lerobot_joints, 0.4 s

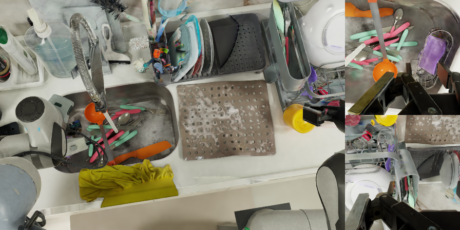R joints -8 -77 -14 -161 -6 117 -12, 290 -399 415, 55 1 -84, 2 100 3, 88. L joints 10 -9 -7 -159 3 154 -13, 398 326 101, 5 4 -100, -24 97 2, 44. Camera 68 14 1203, 31 -5 -95, -15 -99 0
{"right_j1.pos": -7.6, "right_j2.pos": -77.2, "right_j3.pos": -14.4, "right_j4.pos": -161.2, "right_j5.pos": -5.9, "right_j6.pos": 117.5, "right_j7.pos": -11.9, "right_grip.pos": 100, "left_j1.pos": 10.0, "left_j2.pos": -9.0, "left_j3.pos": -7.1, "left_j4.pos": -158.8, "left_j5.pos": 2.5, "left_j6.pos": 153.7, "left_j7.pos": -13.2, "left_grip.pos": 50}

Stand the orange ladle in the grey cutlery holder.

{"right_j1.pos": -8.2, "right_j2.pos": -79.5, "right_j3.pos": -14.8, "right_j4.pos": -162.2, "right_j5.pos": -6.8, "right_j6.pos": 116.8, "right_j7.pos": -12.6, "right_grip.pos": 100, "left_j1.pos": 11.8, "left_j2.pos": 16.1, "left_j3.pos": -10.4, "left_j4.pos": -145.7, "left_j5.pos": -12.8, "left_j6.pos": 156.6, "left_j7.pos": -4.0, "left_grip.pos": 50}
